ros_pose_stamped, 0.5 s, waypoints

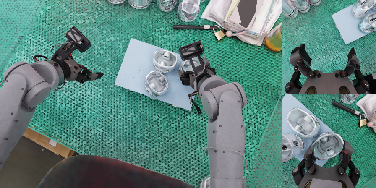R 518 -62 86, 47 40 -79, 64 -77 -1, 79. L 414 255 152, 61 -28 -74, -42 -91 0, 120. Camera 203 3 1075, 18 6 -98, 34 -94 0
right_pose: {position: {x: 0.5182, y: -0.0622, z: 0.0858}, orientation: {x: -0.889, y: -0.321, z: -0.306, w: 0.113}}
right_gripper: {position: 0.0790}
left_pose: {position: {x: 0.4141, y: 0.2547, z: 0.1519}, orientation: {x: 0.911, y: -0.199, z: 0.353, w: 0.076}}
left_gripper: {position: 0.1199}

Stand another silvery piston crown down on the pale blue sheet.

right_pose: {position: {x: 0.5189, y: -0.0619, z: 0.0816}, orientation: {x: -0.889, y: -0.323, z: -0.305, w: 0.113}}
right_gripper: {position: 0.0917}
left_pose: {position: {x: 0.4141, y: 0.2547, z: 0.1521}, orientation: {x: 0.911, y: -0.205, z: 0.349, w: 0.076}}
left_gripper: {position: 0.1206}
